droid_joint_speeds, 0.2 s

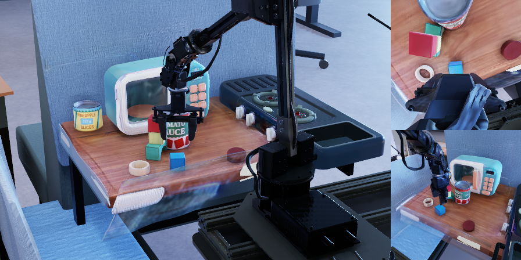R joints 17 6 29 0 52 41, 275 87 80, 2 1 -100, -41 -91 -2, 47. Camera -889 554 638, 84 -36 -40, -40 -92 0

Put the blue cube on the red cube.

[0.00, 0.07, 0.09, 0.00, -0.21, -0.13, 0.14]
